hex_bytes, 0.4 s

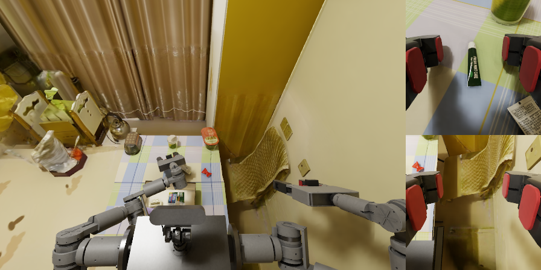R 441 791 394, -2 81 58, 100 1 2, 106. L -244 1197 815, -28 68 68, 93 3 35, 106. Camera 1695, 2 75 66, 100 -3 0

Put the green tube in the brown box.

8008008008008008000008158107FF8178058012B4
